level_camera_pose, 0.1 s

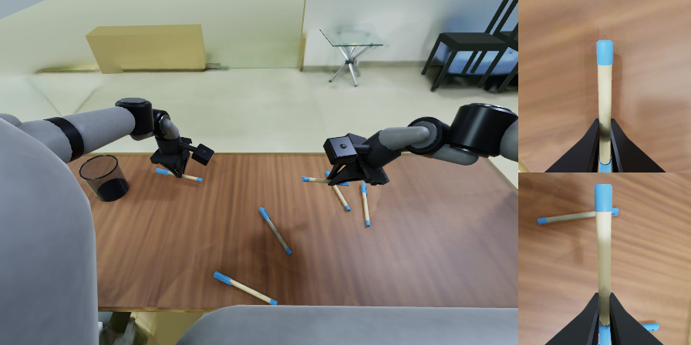R 155 395 362, -55 83 10, -24 -27 93, 8. L -222 512 496, 0 100 -1, -27 -1 -96, 9. Base. Camera 538, 0 72 70, 100 0 0
R539599341445583510476473593008 L444628374500600499473499404009 B500500500

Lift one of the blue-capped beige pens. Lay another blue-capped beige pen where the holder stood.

R528596343439578517493473596000 L445631374501600499473499404000
